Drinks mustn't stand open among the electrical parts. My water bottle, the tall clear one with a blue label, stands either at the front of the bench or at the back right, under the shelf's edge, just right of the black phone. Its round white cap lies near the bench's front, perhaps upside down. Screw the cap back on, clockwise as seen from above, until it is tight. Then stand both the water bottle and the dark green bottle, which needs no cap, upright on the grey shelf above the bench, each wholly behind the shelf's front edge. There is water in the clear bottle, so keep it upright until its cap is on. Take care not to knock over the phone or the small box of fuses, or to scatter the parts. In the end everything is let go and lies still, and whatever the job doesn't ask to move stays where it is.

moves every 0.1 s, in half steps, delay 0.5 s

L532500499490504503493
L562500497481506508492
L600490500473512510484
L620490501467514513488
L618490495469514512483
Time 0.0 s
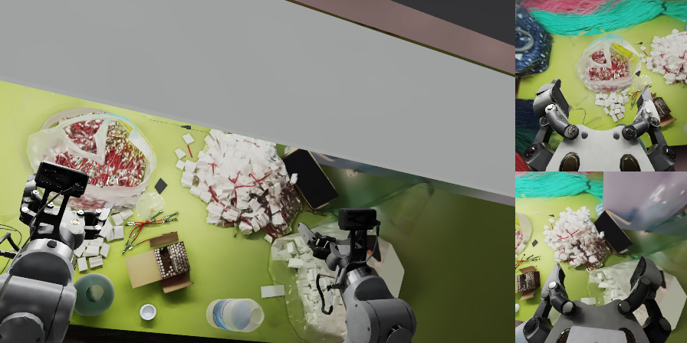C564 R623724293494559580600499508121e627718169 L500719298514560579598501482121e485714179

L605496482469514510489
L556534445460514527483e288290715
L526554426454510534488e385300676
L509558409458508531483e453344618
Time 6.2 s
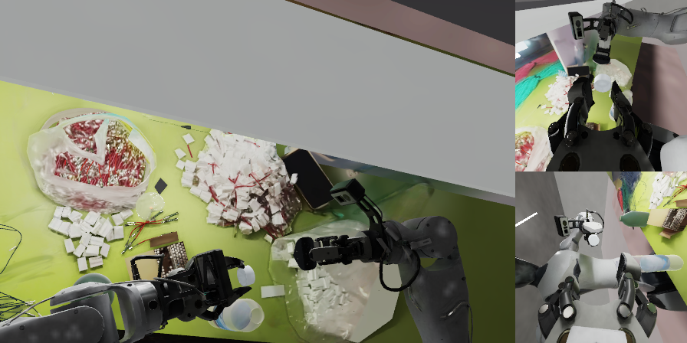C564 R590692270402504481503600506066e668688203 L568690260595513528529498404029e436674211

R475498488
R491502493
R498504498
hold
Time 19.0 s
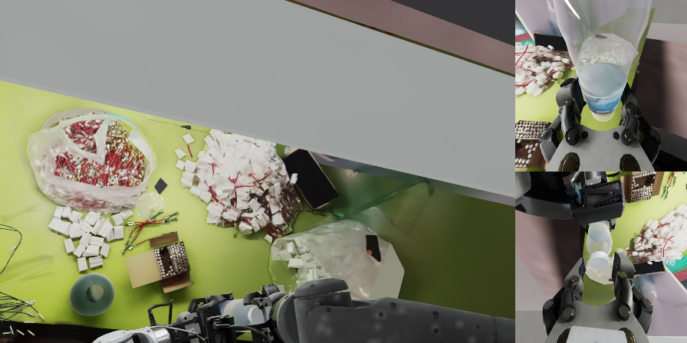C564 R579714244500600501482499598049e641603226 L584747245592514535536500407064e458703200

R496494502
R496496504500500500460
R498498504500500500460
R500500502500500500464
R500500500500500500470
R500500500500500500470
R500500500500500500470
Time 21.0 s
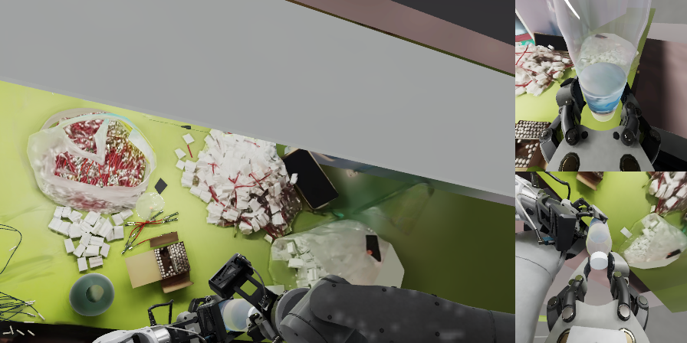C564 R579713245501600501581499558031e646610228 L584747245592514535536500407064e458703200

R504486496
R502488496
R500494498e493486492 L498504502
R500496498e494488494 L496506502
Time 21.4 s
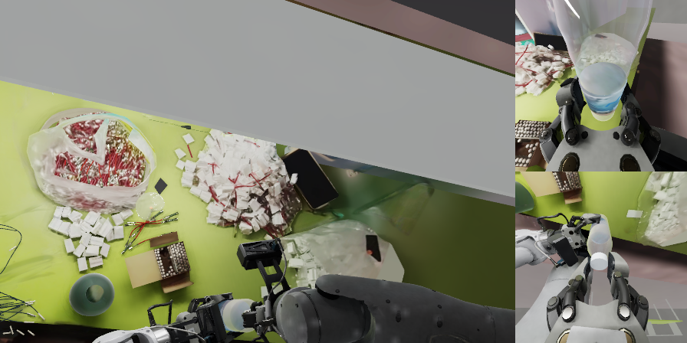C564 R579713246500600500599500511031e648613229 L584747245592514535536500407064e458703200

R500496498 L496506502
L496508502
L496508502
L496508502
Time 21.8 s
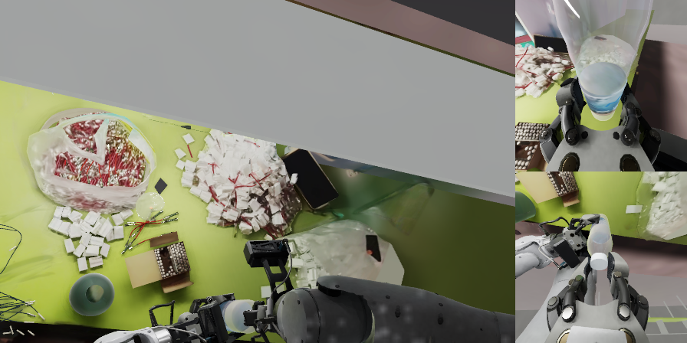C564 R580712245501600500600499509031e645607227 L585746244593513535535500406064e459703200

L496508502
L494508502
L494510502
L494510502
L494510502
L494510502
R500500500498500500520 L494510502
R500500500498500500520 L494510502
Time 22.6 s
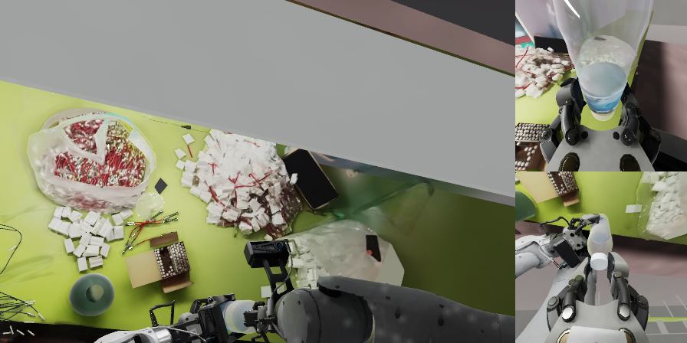C564 R580712245501600500600499509031e644606227 L585746244593513535535500406064e459703200

R500500504500498500517 L494508504
R502504506
R502504504
R502504502
hold
R502472500500500500506
R502442500500500500506
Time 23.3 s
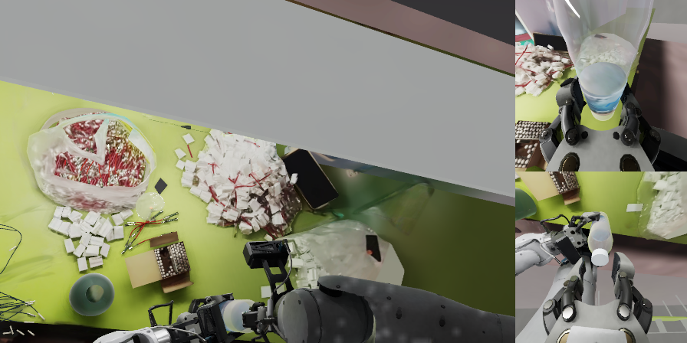C564 R580711245501600499600499510050e644606226 L584747244593514535536500407064e458703200

R529432516508494505508
R558438524513490509505e551452410
R580454524511490511506e564466399 L500484500
R591464529513488509500 L500468500
R576476522513490511505 L491434515502496498490
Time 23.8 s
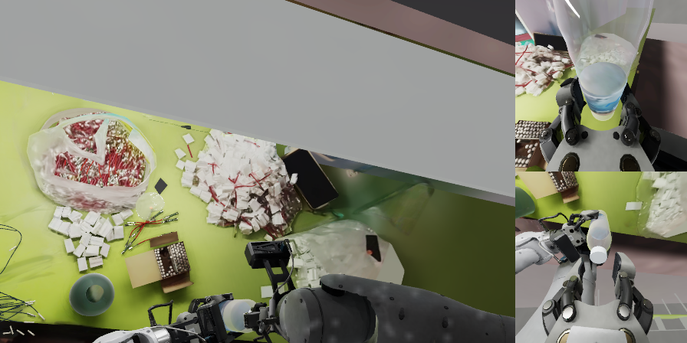C564 R580707244501600498599499510055e647603222 L584747245592514535536500407064e458703200

R559484515513488513500 L480404532502492496490
R529498510513484515507 L462388555502486496490
R507508509515482517505 L449384568504484496490
R474524502517478517508 L444382573504482496490
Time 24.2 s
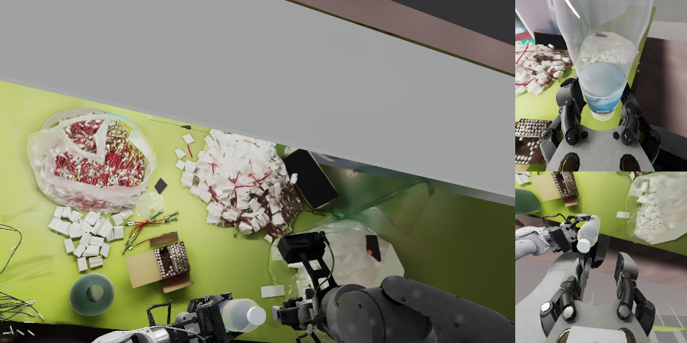C564 R594697250494600506598504521062e656599208 L583747245592516536536500407064e456701200

R450536498518476519506 L444384573504482496490e461464493
R435546491516474519509e518544531 L445382570504482496490e465466493
R431548489518474519506e513546541 L443386571504482496490
R425550488516472521509 L443386571504482498490
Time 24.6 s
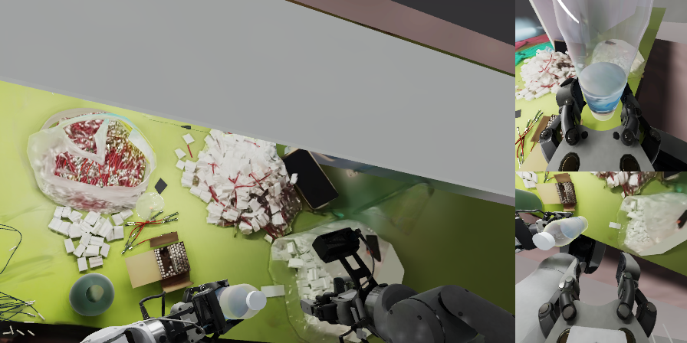C564 R601696253483597516594511533069e668604198 L575729255588517544545500411064e448695200

R427550486516472519507 L444384573506482498490
R429552488515474517509 L445380570506482498490
R429552486515472517506 L443384571506482498490
R429552486515472517509e481550566 L443380571506482498490
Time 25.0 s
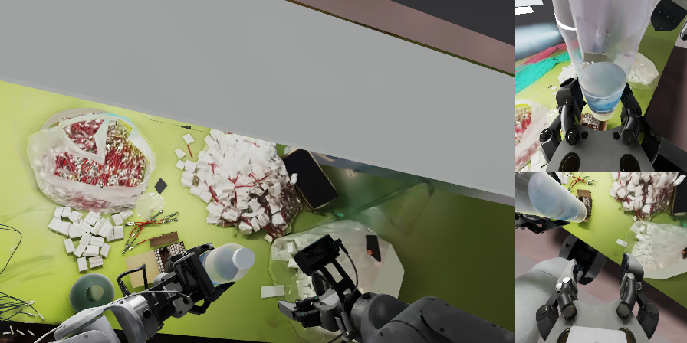C564 R589703255467591526584516551079e671610202 L562709270581517557557499418064e440687200

R429554488515474517507e477560566 L441384571506482498490e493480513
R427554488516474519509 L443380571506482498490e499486516
R429554490516472519506 L443384571506482498490
R429552490517472517509 L446386576506482498490
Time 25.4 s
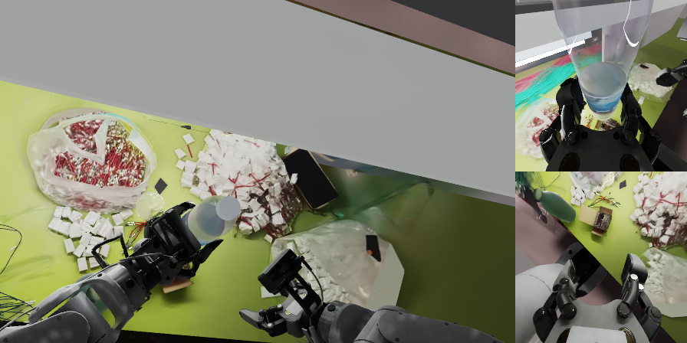C564 R573712254449581531570518569090e669618213 L549689286572517568569499427064e435679202

R429554490517474517507 L448394580506484498490
R427552490517474517509e456576550 L465414589506488498490
R429554492517474517506e455580542 L480436598506490498490
R427550492516474519509 L499466610504494498490e560522576
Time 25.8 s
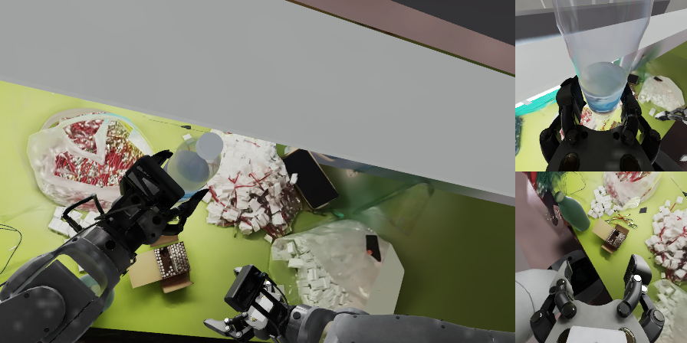C564 R558721253433568530552515584100e662629226 L536669301561517577578500438064e434674207

R429552492518474519506 L511484619e572522579
R443540494515480513506 L517498609
R459532493509484509500 L515500595
R476514496504492506500 L515508557
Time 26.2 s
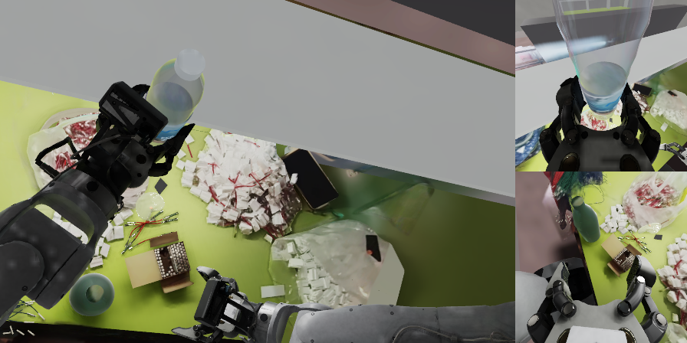C564 R543730252420554525534507594111e653641236 L526654319553516583585500447064e439673216

R492508499 L514518527
Re506508498 L513518507
L512518499
L510504497
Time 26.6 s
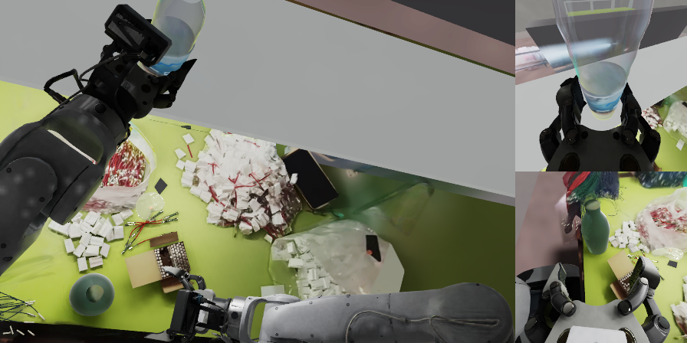C564 R532737251411543517518500598119e644652241 L527655342552516584585500448064e449675228

L510502497
L510502497
L510502497
L510502497
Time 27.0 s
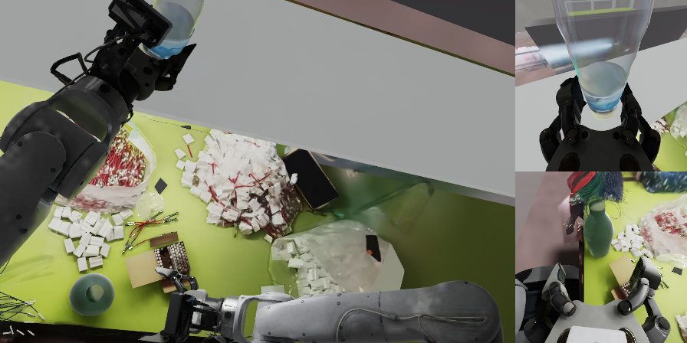C564 R531738251411542516518500598119e643654242 L528659346552515584585500448064e453676231

L510502495
L510502495
L508502497
L504502498
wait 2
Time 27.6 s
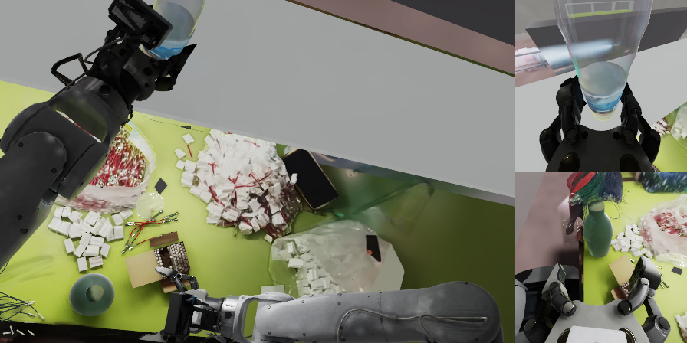C564 R531738251411542517518499598119e643655241 L528659346552515584585500448064e453676231

hold
hold
R474510504 L500500500500500500537
R449520510 L500500500500500500537
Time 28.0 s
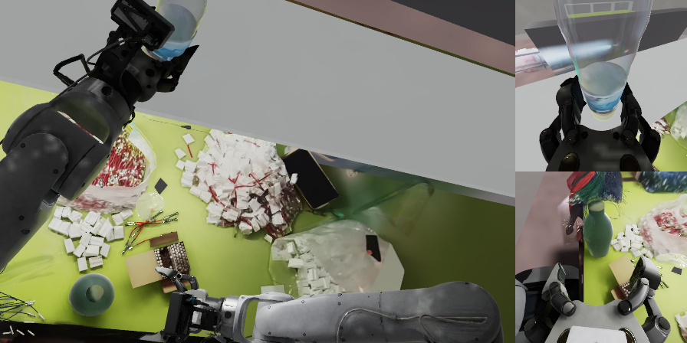C564 R531738251411542517518499598119e642655242 L529659345552514584585500447064e453677231

R427528510500498500495 L486494481500500500531
R418532508500498500495 L473484462502500500511
R418528506500498500492e442552503 L458480449
R424522504500498500494e450550498 L455480439
R440512505498500502493 L455480439
R454506502 L457482443
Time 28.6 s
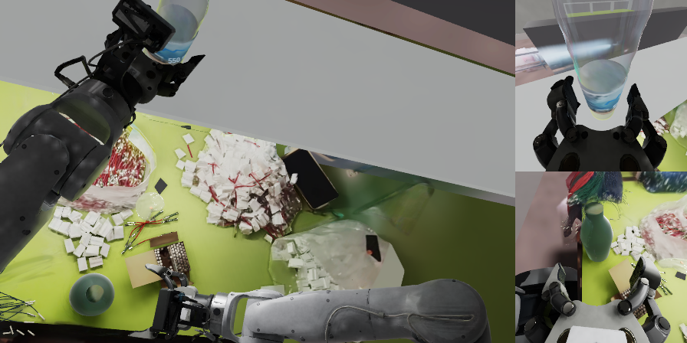C564 R523742253411543517518499598118e636660243 L529660343553515583584500446099e451676229

R476502500500500500460 L467486458
R490500499500500500460 L474486472
R498500500500500500460 L485490487
R500500500500500500460 L492492499e502506496
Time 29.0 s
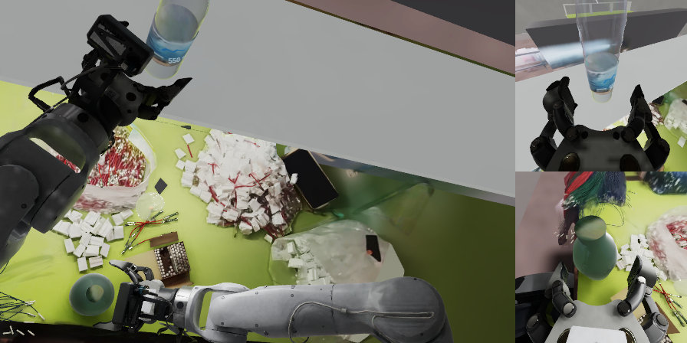C564 R509747255411543516518499598109e627667244 L521656332553514583584500446099e443675221

R500500500500500500460 L498494502e506508502
R500500500500500500460 L498494500
L498494500
L498494502
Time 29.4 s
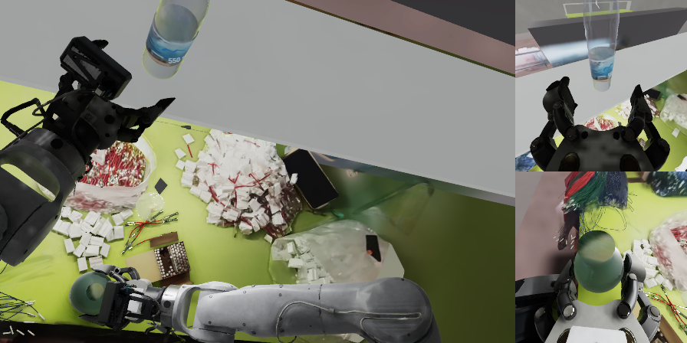C564 R506747255411543516517499598083e624669244 L516655325553515583584500446099e437673214

L498496502
L498496502
L498496500
hold
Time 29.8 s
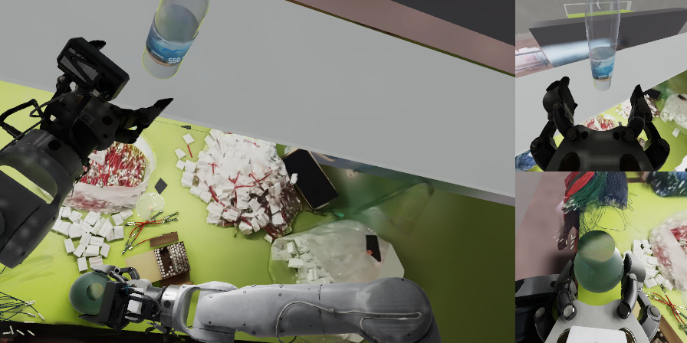C564 R506747255411543516518499598082e624669244 L516655325553515584585500447099e437674214

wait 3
R500472500
R500442500
R513412515500506504490
R528402530502510504490
R552400548502516502490
R567396559502522502490e593454479
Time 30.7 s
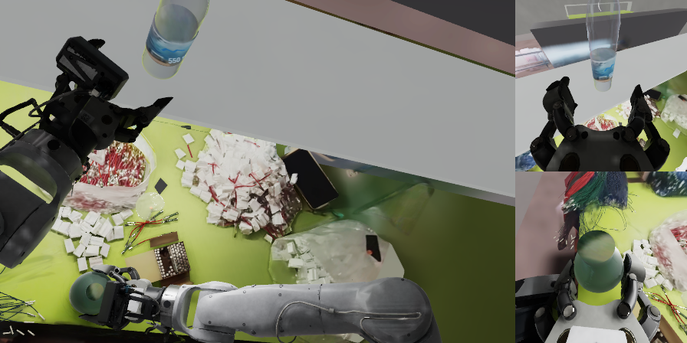C564 R506746255412544516517500598082e625667244 L516654325553514584585500447099e437674214

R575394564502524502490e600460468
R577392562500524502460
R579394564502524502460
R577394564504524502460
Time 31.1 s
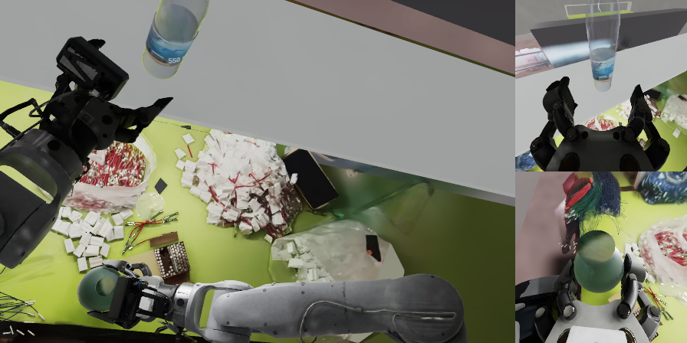C564 R512730259412543521524500597082e634658244 L516654325553514584585500447099e437674214

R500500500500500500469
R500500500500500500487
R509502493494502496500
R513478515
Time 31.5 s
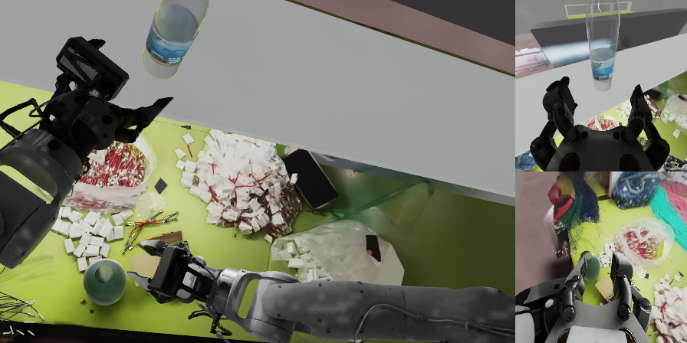C564 R527709271417543536539500592032e649649239 L516654325553514584585500447099e437674214

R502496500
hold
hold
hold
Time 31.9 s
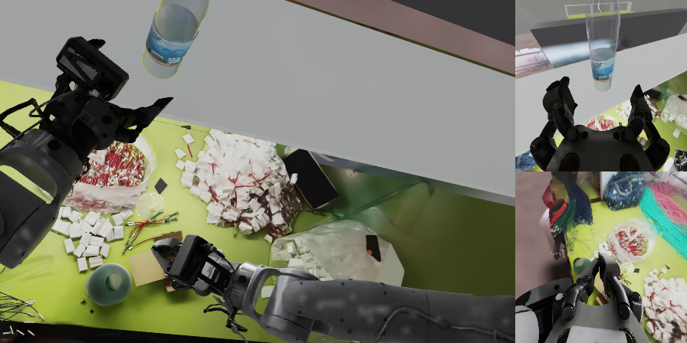C564 R531705274419544539543500590000e653646237 L516654325553514584585501447099e437674214

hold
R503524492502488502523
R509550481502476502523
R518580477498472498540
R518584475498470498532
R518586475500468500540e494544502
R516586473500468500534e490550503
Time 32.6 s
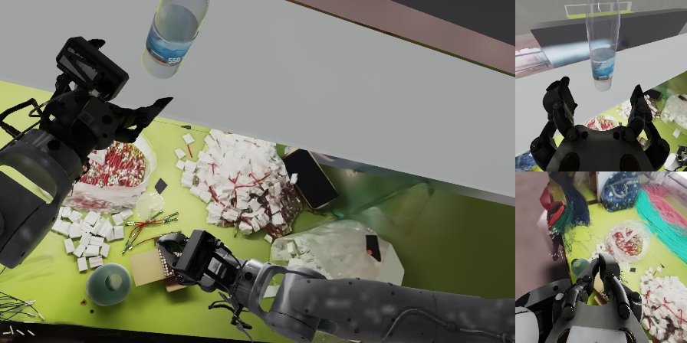C564 R531705273417542536539499592006e654646236 L516654325553514584585501447099e437674214

R516586475498470498540
R514582473498470498535
R510566479500476500535
R509550483500482500521
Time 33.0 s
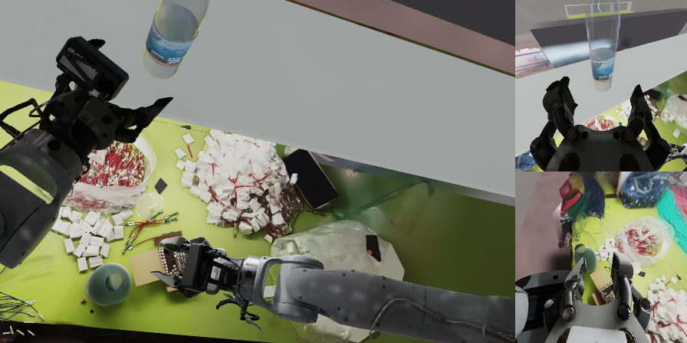C564 R534720267411542516516498599058e653651236 L516654325553514584585501447099e437674214

R503526490500492500509
R502512496e500512498
R500504498
hold
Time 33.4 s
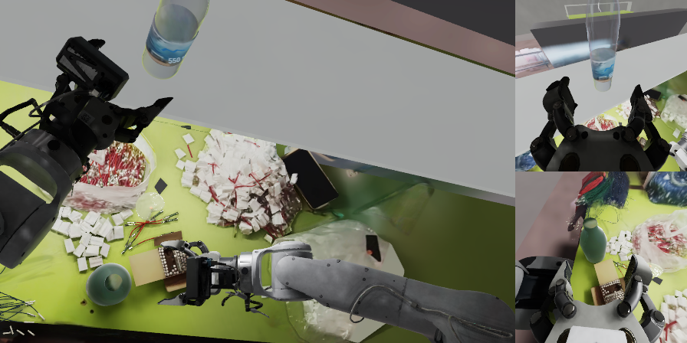C564 R536735262409542497496498600111e650658237 L516654325553514584585501447099e437674214

hold
hold
R474510496
R447518494
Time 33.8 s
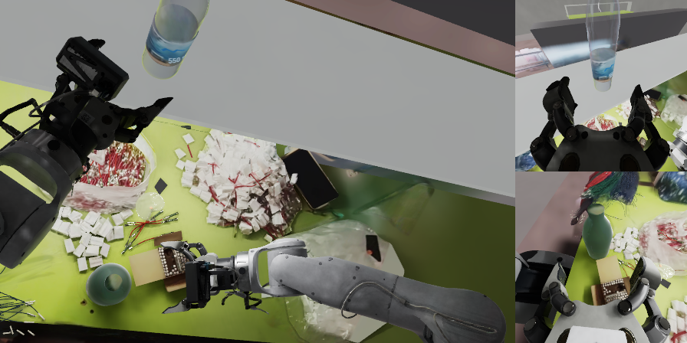C564 R537738261409542494492498600120e648660238 L516654325553514584585501447099e437674214

R423524490498498500494
R415528489498498500494
R419526488500498500491
R427524488500498500494e450546500
R443518492500500502492e464540497
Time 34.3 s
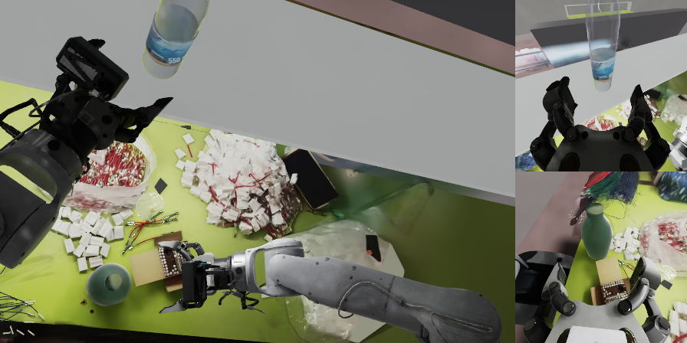C564 R532740260410542494493498600120e645663239 L516654325553514584585501447099e437674214

R457512493498500502494
R478508498500500500460
R490500499500500500460
R498500500500500500460
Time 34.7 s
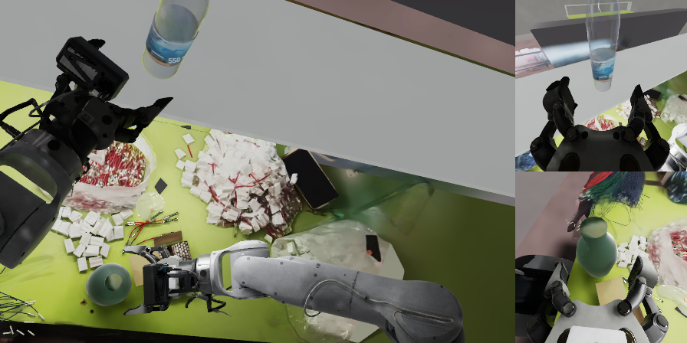C564 R517746259410543493491498600110e634669241 L516654325553514584585501447099e437674214

R500500500500502500460
R500500500500502500460
R500500500500500500460
hold
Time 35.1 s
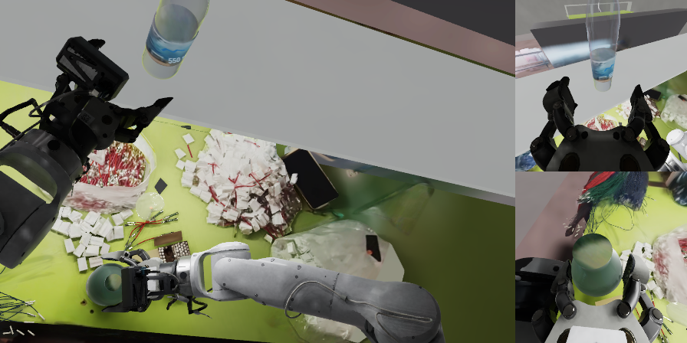C564 R512747258410542493491499600084e629673241 L516654325553514584585501447099e437674214

hold
hold
hold
R500470500
